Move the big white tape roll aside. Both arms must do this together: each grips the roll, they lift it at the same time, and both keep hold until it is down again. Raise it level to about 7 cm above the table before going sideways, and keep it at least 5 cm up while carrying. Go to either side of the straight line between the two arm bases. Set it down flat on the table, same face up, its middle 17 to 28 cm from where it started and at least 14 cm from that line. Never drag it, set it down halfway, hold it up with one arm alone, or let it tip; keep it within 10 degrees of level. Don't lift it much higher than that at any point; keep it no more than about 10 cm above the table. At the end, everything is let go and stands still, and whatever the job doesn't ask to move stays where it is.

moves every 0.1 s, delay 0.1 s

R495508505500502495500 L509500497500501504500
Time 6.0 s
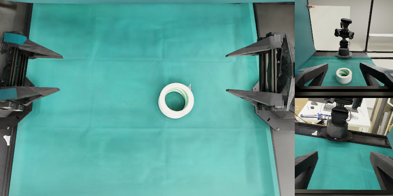C578 R542595283400497501501482598066 L459599283600503500500502600065

R491516511501504490500 L518500493500503508500
R485526519501507483500 L535500488500504514500
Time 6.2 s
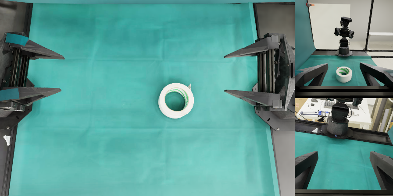C578 R541598283400502501501483598066 L460600283600507500500502600065

R481533526502509477500 L547500483500505518500
R482538526500508474495 L555507482501504522495
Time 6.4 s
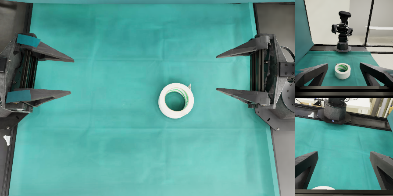C578 R539604286401514506503481598066 L466601281599517498502503600065

R484540524498506473495 L557510483501503522495
R488538520497504475494 L557515485503501521495
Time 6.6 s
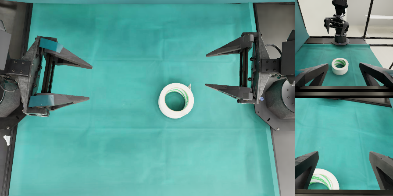C578 R535615292407536510504482598062 L478605278593536495504504600061

R490538517496502475500 L557519486504500520500
R492536513493499477500 L556522487507498519500
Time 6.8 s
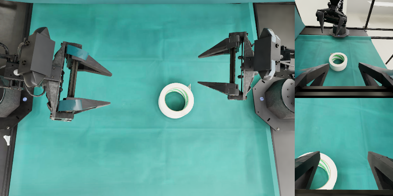C578 R534621294413548511503482598059 L485609276589546496502504600060

R493534510491498478500 L555526489507497519500
R493529505487498481500 L553531490508495517500
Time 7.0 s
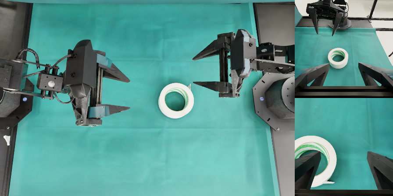C578 R533631296424565507498487599059 L497618274579561500499500600059

R494527501487496483500 L553533492509494516500
R493523499485494485495 L550537493510493514494
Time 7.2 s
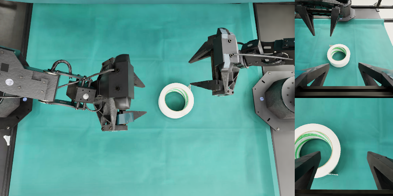C578 R533638296433574499494496600059 L506626273571570507495496600059

R492520499484493487495 L548539495511492513494
R491514498484494491500 L542535495511492510500
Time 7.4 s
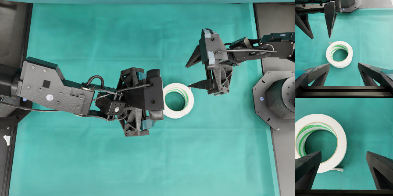C578 R532642296439579492491504600056 L512633273565575513491491599056

R491510498484494494500 L536532496511492508500
R491504498487495498500 L529522497510494505500
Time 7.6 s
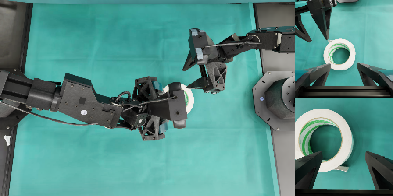C578 R531646295445582481487514598054 L518643273557580522486483598054

R491500499489496500500 L524515497508495502500
R492496500493497501500 L518502497505497499500
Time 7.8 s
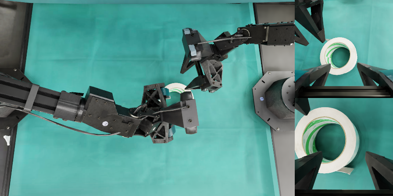C578 R530649294449581471485524596054 L523652273550581530483476595054

R494494501496499502500 L513494497504498498500
R495493502 L509486496502500497500
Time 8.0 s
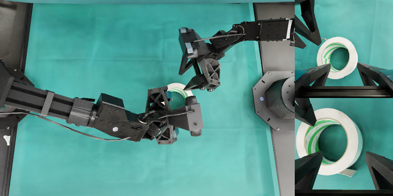C578 R530649294450580468484528595054 L524655273548581533481473594054

R496492502 L507483496501501496500
R496491503 L507481496500501496500
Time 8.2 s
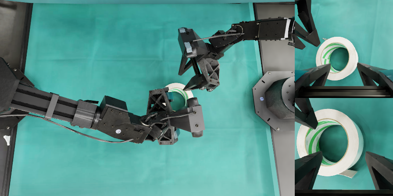C578 R529649294450580468484528595054 L524655273548581534481472594054

R497491503 L507480497500501496500
R497492503 L506480497500501496500
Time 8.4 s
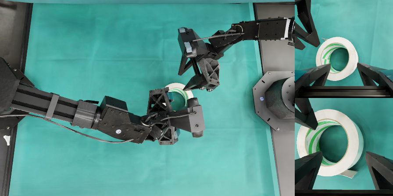C578 R529649294450580468484528595054 L524655273548581534481472594054

R497492502 L506480496500501496500
R498493501 L504483496500501496500
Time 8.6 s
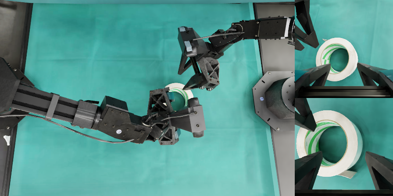C578 R529649294449580468484528595054 L525655273548581534481472594054

R498494501 L503484497500501497500
R500497500 L503487499
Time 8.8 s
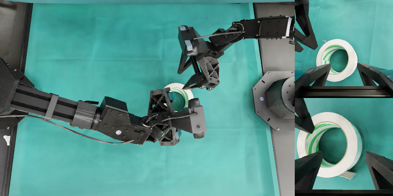C578 R529648295448579468483528595054 L525653272550580533481472594054

L502492499
L501496500
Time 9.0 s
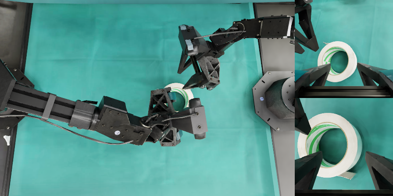C578 R529647295448579468483527595054 L526651272550580533481473594054

hold
hold
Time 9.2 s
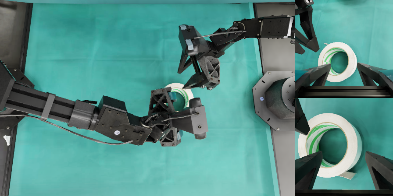C578 R529647295448579468483527595054 L526651272551580533481473594054

hold
R497510498 L505508497
R493520496 L510516495
R491530495 L512525494
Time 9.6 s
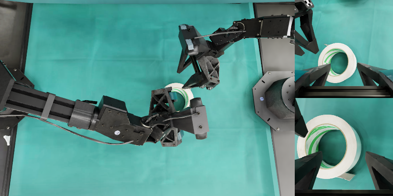C578 R527648295446578469483526595054 L528650272552579533481473594054

R493533493 L510532495
R496529492498499497500 L508529497
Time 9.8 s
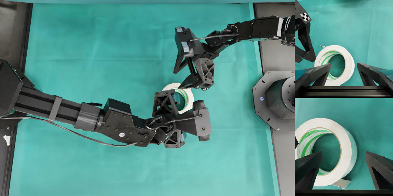C578 R525652295446578469483526595054 L529653271552579533481473594054

R498526493499499497500 L506525499
R499523493499499497500 L504522500
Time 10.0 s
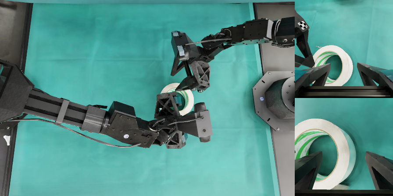C578 R524656295446578469483526595054 L531656270552579533481473594054

R499520493 L503521501
R500517493 L502519501
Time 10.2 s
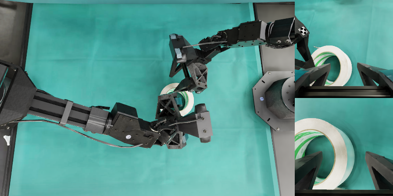C578 R523659295446579469483526595054 L531658270552579533481473594054

R500513493 L501517501
R500513495 L502516502
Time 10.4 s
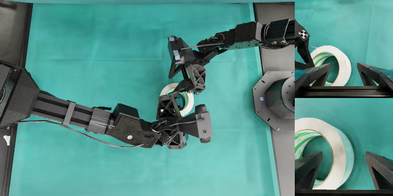C578 R523661295447579469484526595054 L532660270552579533481473594054

R500513494 L501517502
R499513493 L502517503
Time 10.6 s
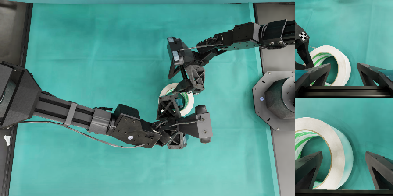C578 R523662295447579469484526595054 L532661270552579533481473594054

R499511493 L501516502
R500508494 L500514502
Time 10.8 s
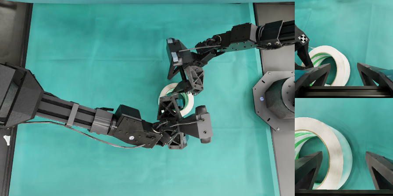C578 R522664295447579469484527595054 L533662270552579533481473595054

R501507494 L499511502
R502506494 L500511503
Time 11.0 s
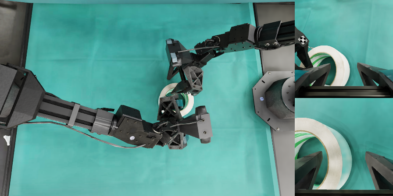C578 R522664295447579469484526595054 L533663270552579533481473595054

R501505494 L499510503
R501505494 L499510503
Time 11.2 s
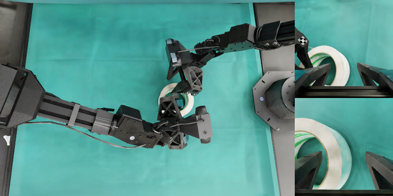C578 R522664295447579469484526595054 L533663270552579533481473595054

R501505494 L499508502
R502504496 L499505501
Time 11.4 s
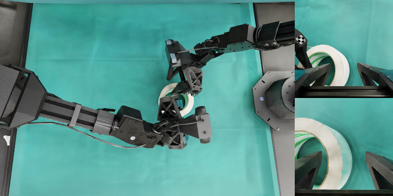C578 R522665294447579469484527595054 L533664270551579533481473594054

R501502498 L500503502
hold
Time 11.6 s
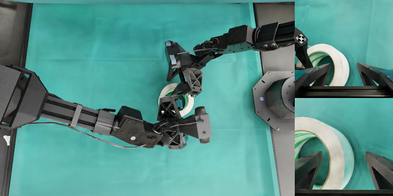C578 R522665294448579468483527595054 L533665270551579533481473594054

R502501499
R501501499
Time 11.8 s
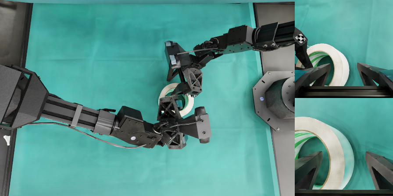C578 R522665294448579468483527595054 L533665270551580533481473594054

hold
hold
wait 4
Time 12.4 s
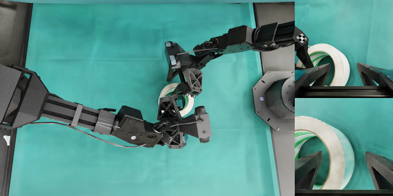C578 R522665293448579468483527595054 L533665270551580533481473594054

R500500500500500500460 L500500499500500499460
R501500500500501500460 L500500500500500499460
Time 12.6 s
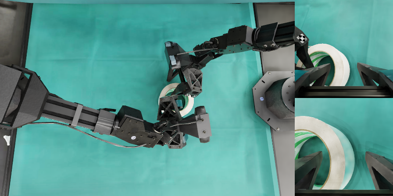C578 R522665293448579468483527595047 L533665270551579533481473594048

R500500500499501500460 L500500500500500500460
R502501504500501500474 L497501496500501501475
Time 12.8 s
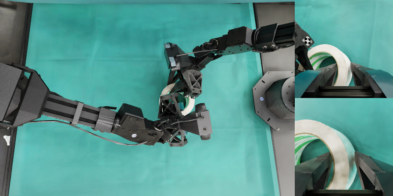C578 R522665292448579467482527594026 L534665272552579533480473594026

R502501504500501500474 L497501496500501501475
R502501503500501500474 L497502496501501501475
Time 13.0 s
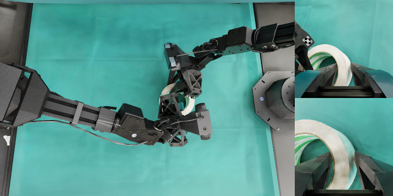C578 R522665292448579467482527594026 L534665272552579533480473594026

R502495504 L497494496
R502488504 L497488496
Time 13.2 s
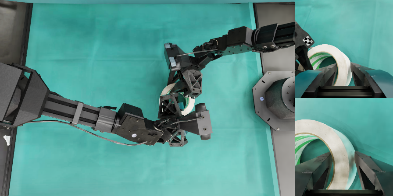C578 R522665292448579467482527594026 L534665272552579533480473594026

R502476503 L498475496
R501464503 L497465496
